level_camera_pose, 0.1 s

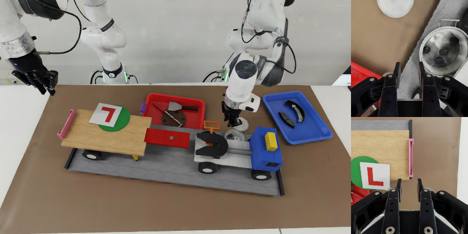R -419 520 474, -1 100 0, -99 -1 11, 28. L 270 769 530, 8 99 7, 35 3 -94, 30. Camera 907, 3 81 58, 100 -3 0
R395630368499600500401499511028 L567692383508599507535503406030

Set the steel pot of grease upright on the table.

L570692380514599507539501408030
